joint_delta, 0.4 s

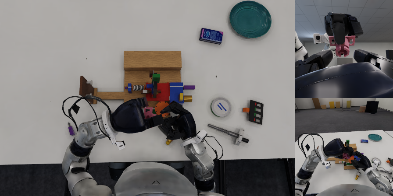R joints 22 -13 11 -42 38 36 -4, 229 -20 185, 5 83 55, 100 -4 -2, 36, tips -20 58 120, -21 108 120, -53 46 56. L joints -13 32 -12 -28 24 -30 -23, 224 11 205, 15 -57 -81, -2 -82 58, 26, tips 7 67 124, 13 108 122, 51 52 62. Camera 147 23 832, 22 1 -98, 3 -100 0

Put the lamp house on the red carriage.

R499504507494499503494507t500501500i500499500 L502501502503497501500485i500500500
